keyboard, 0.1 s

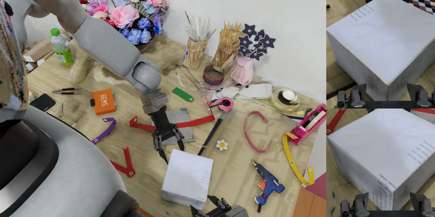R 113 796 225, -34 71 62, 88 1 47, 61. L 41 796 369, 34 70 -62, -88 0 -48, 61. Camera 848, 0 81 59, 100 0 0

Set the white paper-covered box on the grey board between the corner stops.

R> a1 w1 x1 L> d1 s2 x1
